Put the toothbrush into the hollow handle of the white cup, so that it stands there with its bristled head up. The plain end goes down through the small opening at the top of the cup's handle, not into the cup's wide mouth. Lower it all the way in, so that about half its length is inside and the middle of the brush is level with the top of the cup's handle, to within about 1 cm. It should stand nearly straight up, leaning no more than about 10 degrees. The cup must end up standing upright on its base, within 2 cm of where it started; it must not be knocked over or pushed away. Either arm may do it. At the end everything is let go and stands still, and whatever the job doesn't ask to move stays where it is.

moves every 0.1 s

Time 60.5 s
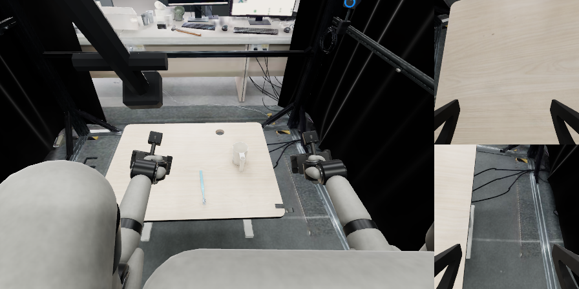C546 R585656385513566574598479501089e575603267 L440658383482567572597526500089e454603268

B502504501
L499502499 B504509500
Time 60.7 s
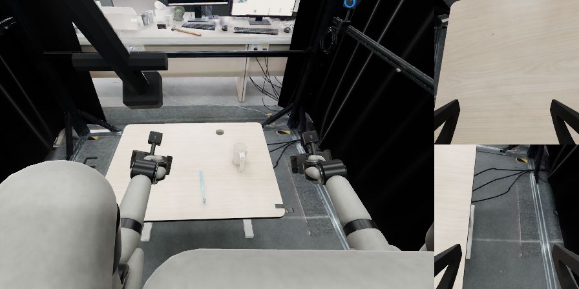C546 R585656385513566574598479501089e575603268 L440658383482567572597526500089e454603268

L500503499 B506513500
L500502499 B508516500
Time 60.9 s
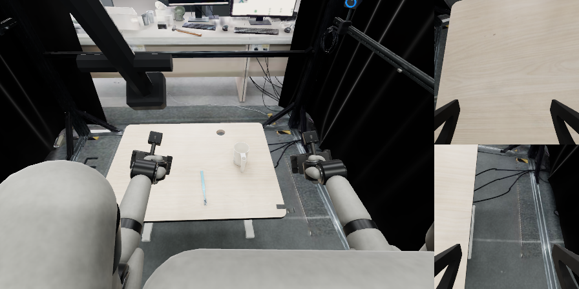C546 R586660387513566574598479501089e576607269 L440662384482567572597526500089e454607269

B508517500
L499502499 B508517500
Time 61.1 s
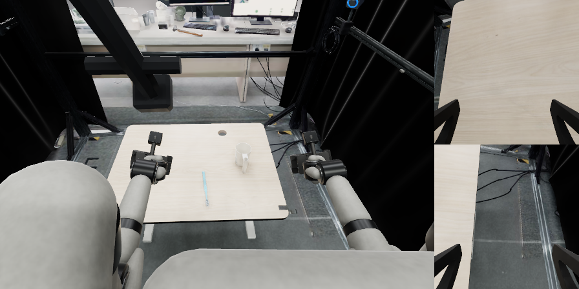C545 R587656385514566574598479500089e575603268 L441657385483567572597526499089e454603269

L499502499 B508517500
B508517500
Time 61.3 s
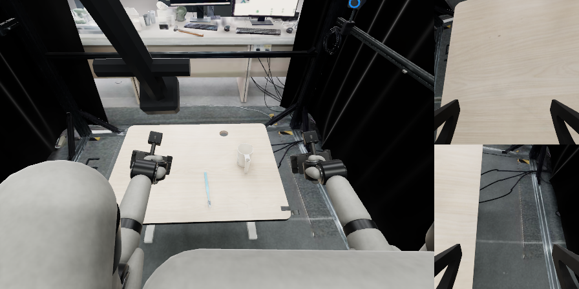C545 R587656385514566574598479500089e575603268 L441657385483567572597526499089e454603269

B508517500
B508517500
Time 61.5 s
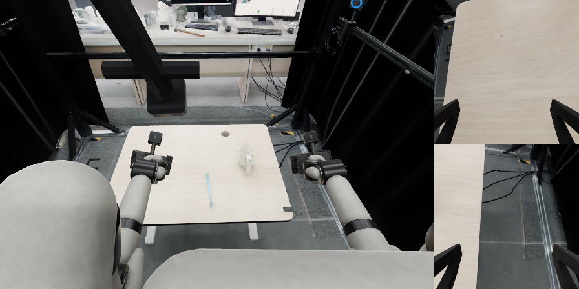C546 R588662387513566574598479502089e579608270 L443663384482567572597526501089e457609269

B508517500
B509517500
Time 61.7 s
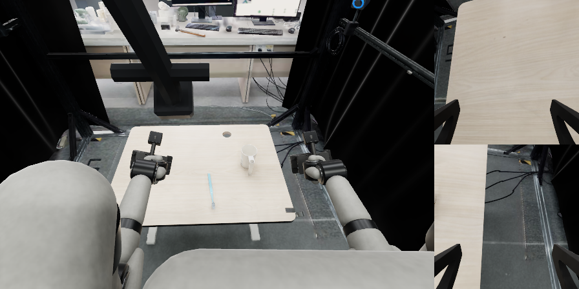C546 R583653386513566574598479501089e573600268 L438655383482567572597526500089e452600268

B509517500
B509517500
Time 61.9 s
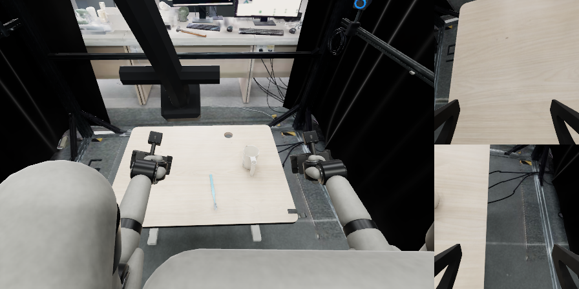C546 R587656385513566574598479501089e578602268 L442657383482567572597526501089e456603267

B508517500
B508517500
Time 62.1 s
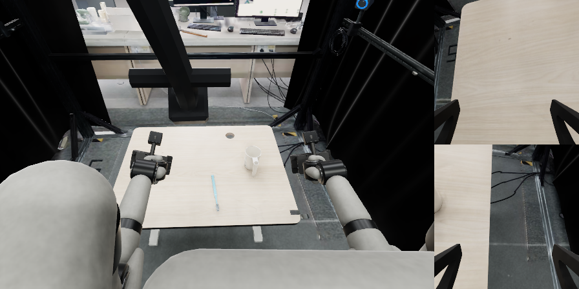C546 R584656387513566574598479502089e574603269 L438657384482567572597526501089e453603269

B508517500
B508517500
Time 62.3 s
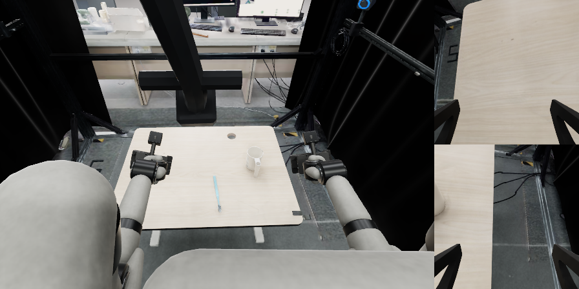C546 R585658386513566574598479501089e576605268 L440660383482567572597526500089e454605268

B508517500
B508517500
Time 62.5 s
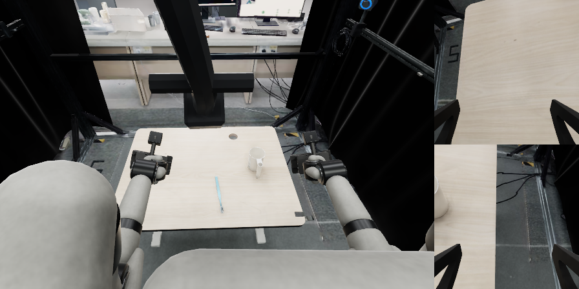C546 R587659385513566574598479501089e578605268 L442660382482567572597526500089e457606267

B508517500
B508517500
